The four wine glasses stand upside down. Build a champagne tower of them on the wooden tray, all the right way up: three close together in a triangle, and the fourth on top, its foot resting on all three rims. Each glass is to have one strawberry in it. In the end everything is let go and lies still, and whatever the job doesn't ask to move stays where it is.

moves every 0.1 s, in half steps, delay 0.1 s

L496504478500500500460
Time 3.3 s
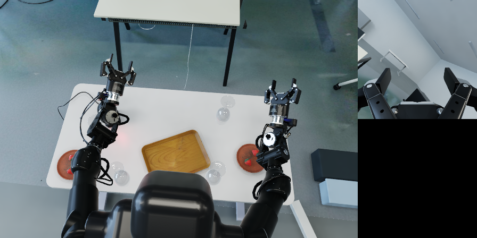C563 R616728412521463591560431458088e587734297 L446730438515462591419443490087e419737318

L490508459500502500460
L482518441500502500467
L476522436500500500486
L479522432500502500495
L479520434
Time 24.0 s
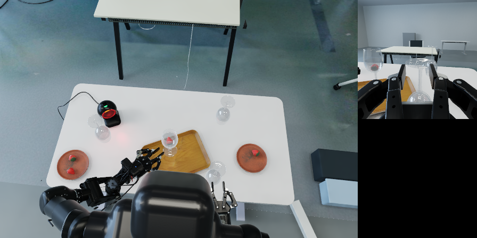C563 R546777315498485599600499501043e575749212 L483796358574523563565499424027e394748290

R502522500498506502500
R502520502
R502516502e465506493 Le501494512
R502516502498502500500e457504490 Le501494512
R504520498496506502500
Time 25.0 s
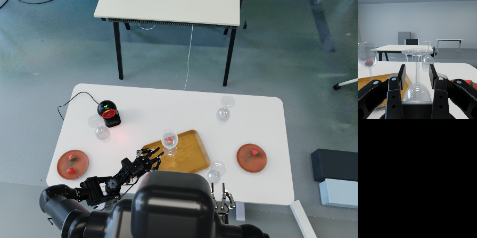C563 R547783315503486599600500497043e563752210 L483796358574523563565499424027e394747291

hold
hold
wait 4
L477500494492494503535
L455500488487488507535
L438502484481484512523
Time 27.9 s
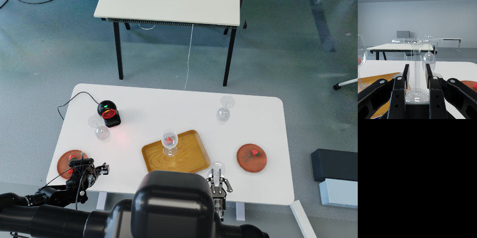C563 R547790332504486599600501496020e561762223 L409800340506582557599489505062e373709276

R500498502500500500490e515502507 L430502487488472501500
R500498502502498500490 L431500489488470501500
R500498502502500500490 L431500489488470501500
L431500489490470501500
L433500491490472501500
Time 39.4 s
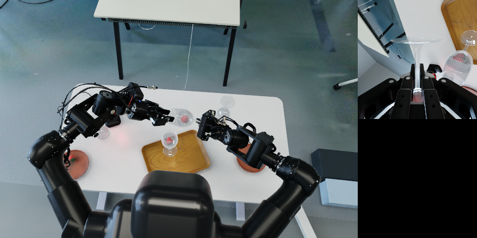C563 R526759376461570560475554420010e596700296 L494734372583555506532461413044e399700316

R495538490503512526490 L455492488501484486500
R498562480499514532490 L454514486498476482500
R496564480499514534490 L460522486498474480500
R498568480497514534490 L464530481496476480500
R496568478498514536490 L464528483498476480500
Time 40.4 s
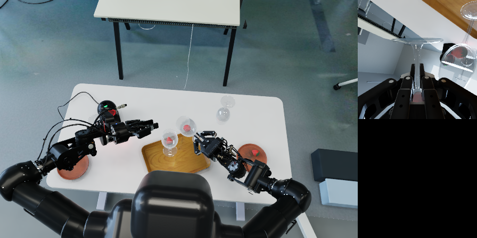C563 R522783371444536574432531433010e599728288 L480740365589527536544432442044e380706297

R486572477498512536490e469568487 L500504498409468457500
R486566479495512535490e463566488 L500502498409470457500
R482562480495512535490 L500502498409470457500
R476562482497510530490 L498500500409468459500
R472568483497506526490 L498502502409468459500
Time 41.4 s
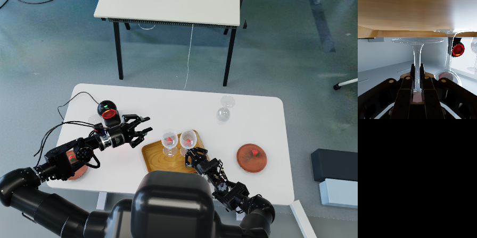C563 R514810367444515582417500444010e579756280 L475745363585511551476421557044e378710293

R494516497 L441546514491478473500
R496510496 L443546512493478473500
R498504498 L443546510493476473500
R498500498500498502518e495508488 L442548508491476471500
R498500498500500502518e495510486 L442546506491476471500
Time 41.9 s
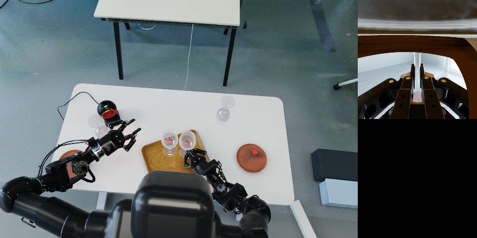C563 R513812367444514582418500443012e576758280 L460754367572491569443436551044e378719288

R499506494498500500515 L442546506491476473500
R499506494 L442544504493476475500
R514496481 L440542502493474475500e506558463
R527490463 L440542502491474475500e508562455
R539492448 L437546496489472475500
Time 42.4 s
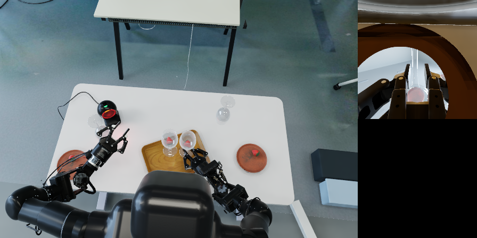C563 R514811364444514581418499443026e578758277 L448761369554480582422453540044e379729284

R544492441 L437544496491472475500
R539474450494502497500 L439538496493472475500
R532456461489502493500 L437536496492470477500e516546454
R522442474491498491500 L439534494492470477500e517546448
R520444482491498491500 L439540490492470477500
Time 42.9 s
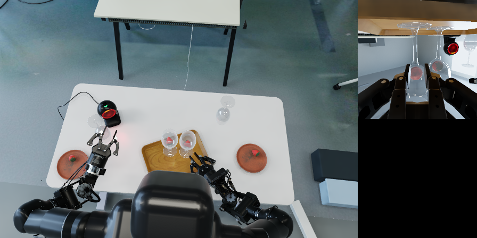C563 R522805353445520581417498444026e592752270 L433769369527476593406474521044e382740275

R513462493495500494500 L441538490494470477500
R508484501 L441532494496470476500
R502498502 L463522494496482484500
R500496502 L469522495499486488500
R500496502 L466520497499484488500e529532471
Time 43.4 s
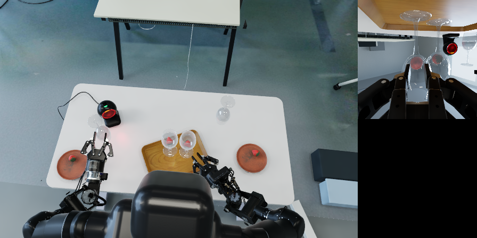C563 R524800351445525580417499444026e598746268 L420775368501476597400492499044e388749266

R500496502 L466524497499484486500e533534467
L475522492499486488500
Re501494510 L486522497499492494500
Re501492512 L492518501
R500496504 L494516505500498498500e526520483
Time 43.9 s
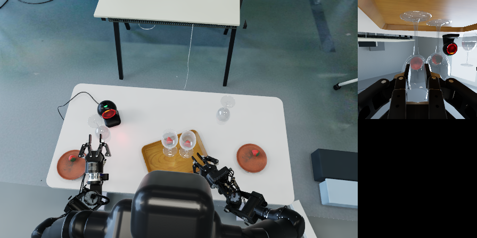C563 R524799351445525580417499444026e598745269 L415779368491477597400500490044e393754262

L496516504e532524479
L492522499498494498500
L494522499
L496514500
L498506502e519512488
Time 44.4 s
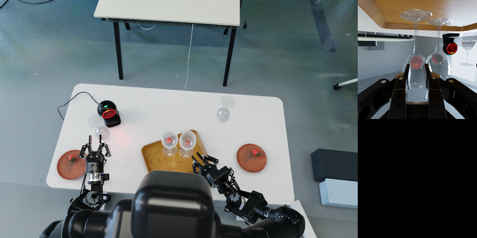C563 R523799351445525580417499444026e598745270 L414783368489477597401500489044e398758260

Le517510488
L498506496
L500506498
L500504498
hold
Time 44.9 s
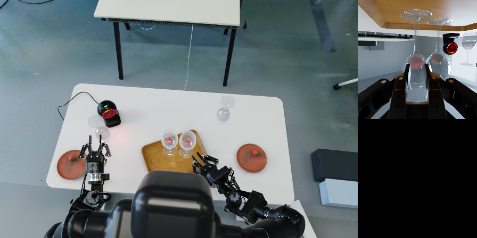C563 R524799351445525580417499444026e599745270 L414783369489477597401501489044e400759259

hold
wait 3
R522502500496504498535
R544504502489506495535
R560502502487508491523
R564500502487508491506 Le521510486
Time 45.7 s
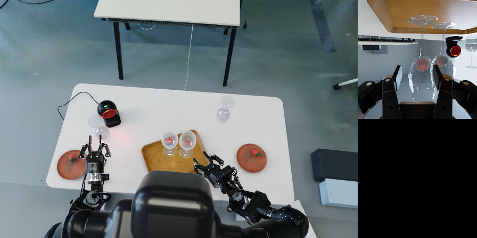C563 R529800351448530580416498447058e601742269 L414783369489477597401500488044e400759259

R566500501485510491500 Le523512484
R568500501483510492500 L498504498
R568498501485508491500 L498510520
R569500503485508489500 L496516543500500498500
R569500503483510490500 L500518558
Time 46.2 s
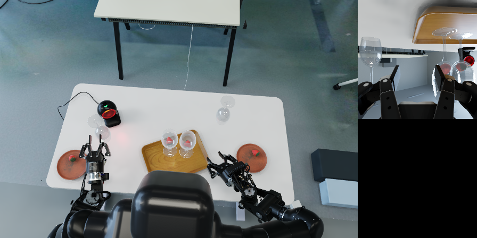C563 R547801351458545579411497455061e607732266 L413785371488478597401500488044e403761260

R566498501483508492500 L502518564e538520559
R566498501485508491500 L502512558e537518551
R569498503483508490500 L501504550
R567498503483508490500 L500500544
R569494505483508490500 L500498542
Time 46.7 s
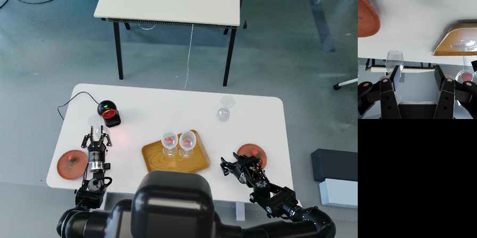C563 R564802351469561573407497462061e611723265 L412789384488478597401500488044e408764272

R569498503483508492500 L503498526502500498460
R569498505485508491500 L507498509502500498460
R571500503485508493500 L506502501500502498470
R569500505485506493500 L504502500500502498489
R571502505485506493500 L504502500500500498492
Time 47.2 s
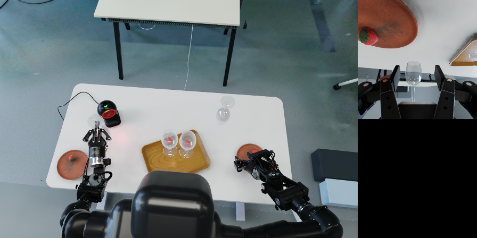C563 R581803351478574564405498469061e612716265 L412788389488477597401501488009e410764277

R567500507485506495500 L504502500500500498492e515508490
R569500505485506495500 L504504500498502498492
R563500506488506497500 L502504498
R541502504492504497500
R529508507494502499500 L500490498
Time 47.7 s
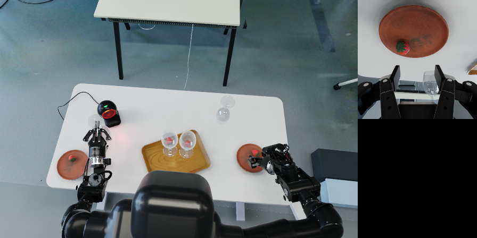C563 R598803352484582555403499475061e612714266 L413788389488477597401502488009e411764276

R525512506494500499500 L500478500
R529512505494502499500 L498472500
R515510505494502501500 L496478500
R505514506 L496480498
R495516507 L496480500
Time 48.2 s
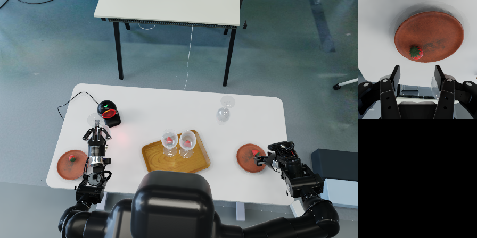C563 R605806353486585551403499477061e612715269 L413785388489478597401502489009e409764273

R493516507 L498480500
R494516505 L496482500
R494516505 L496482500
R494518505 L496482500e503502492
R494516503 L498484500e505504491
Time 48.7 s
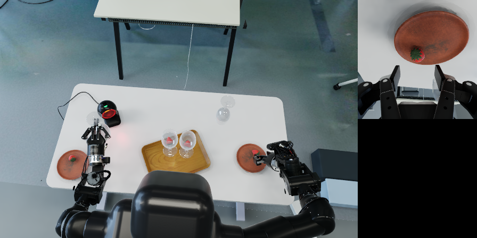C563 R605809355487585551403499477061e610718271 L413781388489478597401501489009e408763272

R494510499 L500490500
R494504499 L500494500
R496504498 L498496500
R496504498 L498496500
R494504499 L498494500
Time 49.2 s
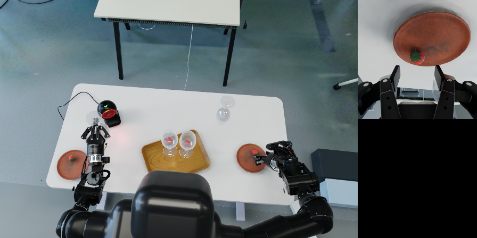C563 R604810355486585551403498477061e610719272 L413780388488478597401502489009e408764271

R496502498
hold
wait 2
R495518513
R490536525
R487542527
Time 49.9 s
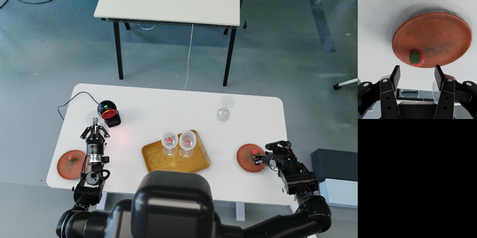C563 R604813356486585551403498477061e609721274 L413780388489478597401501489009e408764270

R486538525
R492532523 L518492498493506513492
R492528521 L536484496484514524492
R495516515500500500460 L541476492483518528492
R497504506500500500460 L539476490485518530492
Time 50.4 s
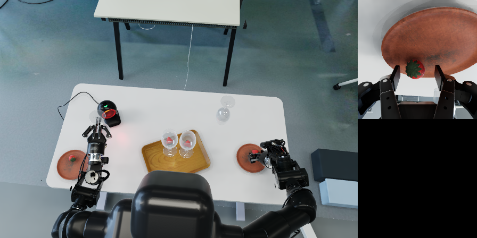C563 R602821361486585551403498476055e604728280 L418778388497485599401490495009e404762268

R500498504500500498471 L539478492485518530492
R502498502500500498489 L537478492487518529492
R500498502500500500490 L539476492489522531492
R500498502500500500490 L539478492489522531492
R502476500500500500490 L538478494491522531492
